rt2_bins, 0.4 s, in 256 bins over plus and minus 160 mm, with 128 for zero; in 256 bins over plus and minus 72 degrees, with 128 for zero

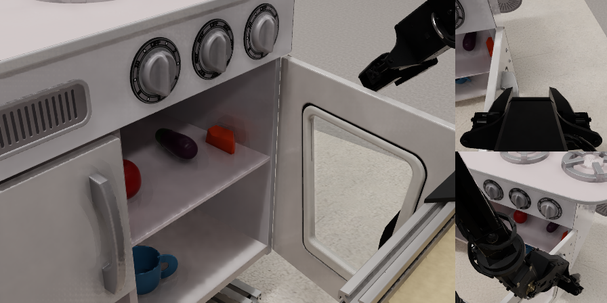R 215 -108 277, 69 -17 -71, -23 -97 1, 43. Camera -29 448 510, 56 -66 -49, -76 -65 0

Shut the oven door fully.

0 129 138 128 127 128 127 82
